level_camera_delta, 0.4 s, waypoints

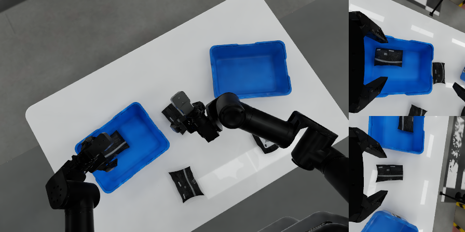R 31 1060 169, -28 91 30, 75 1 66, 100. L -254 1062 30, 22 94 26, 68 5 -73, 100. Camera 1167, 0 99 15, 100 0 0

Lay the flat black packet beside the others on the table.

R487500503501498499500 L489500504499506501500
